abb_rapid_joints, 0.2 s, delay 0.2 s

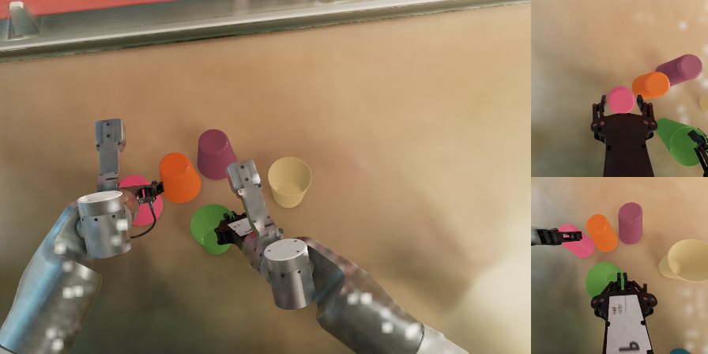R joints 35 9 -49 -88 73 43 -53, 540 33 74, 66 27 -70, 24 -96 -14, 5. L joints -52 31 53 -76 -94 47 50, 621 199 86, 60 0 -80, -1 -100 0, 69. Camera 177 32 974, 43 -7 -90, -16 -99 0
T_ROB_R: MoveAbsJ [34.6,9.1,-49.0,-88.4,73.2,43.2,-52.7], vmax, fine, tool0;
T_ROB_R: g_MoveTo 4.9;
T_ROB_L: MoveAbsJ [-52.4,30.6,53.3,-76.0,-94.4,47.2,50.4], vmax, fine, tool0;
T_ROB_L: g_MoveTo 68.5;

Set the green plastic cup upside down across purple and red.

T_ROB_R: MoveAbsJ [34.7,9.1,-48.8,-88.6,73.4,43.5,-53.1], vmax, fine, tool0;
T_ROB_R: g_MoveTo 0.0;
T_ROB_L: MoveAbsJ [-52.4,30.4,53.2,-76.2,-94.6,47.3,50.8], vmax, fine, tool0;
T_ROB_L: g_MoveTo 69.8;
